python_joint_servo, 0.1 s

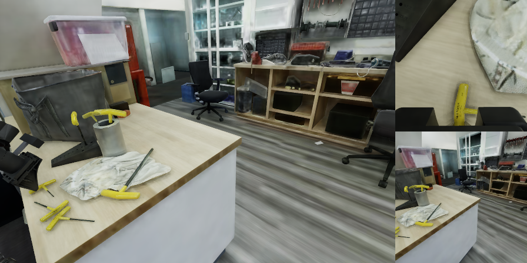R joints 19 110 64 -15 10 21, 388 114 19, 51 -2 -86, -8 -100 -2, 13. Camera 186 -645 442, 80 41 -44, 43 -90 -7
arm.servo_j([0.323, 1.916, 1.114, -0.270, 0.183, 0.362])
arm.gripper.move(0.013)

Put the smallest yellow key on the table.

arm.gripper.move(0.030)
